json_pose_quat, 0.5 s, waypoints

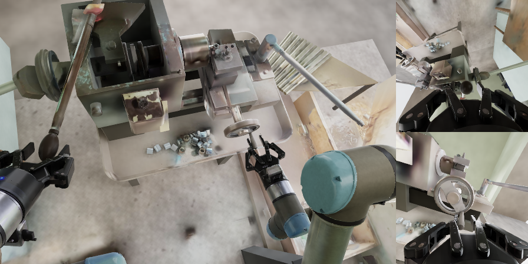R 496 -186 910, 96 0 -28, 8 -95 29, 38. L 510 369 1227, 66 -23 -71, 33 94 0, 63. Camera 315 190 1795, 27 -20 -94, -26 -96 13
{"right": {"position": [0.496, -0.186, 0.910], "rotation": [0.091, 0.792, 0.120, 0.592], "gripper": 0.038}, "left": {"position": [0.510, 0.369, 1.227], "rotation": [0.376, 0.157, 0.911, -0.064], "gripper": 0.063}}

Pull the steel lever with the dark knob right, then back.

{"right": {"position": [0.495, -0.197, 0.940], "rotation": [0.217, 0.748, 0.285, 0.558], "gripper": 0.037}, "left": {"gripper": 0.062}}
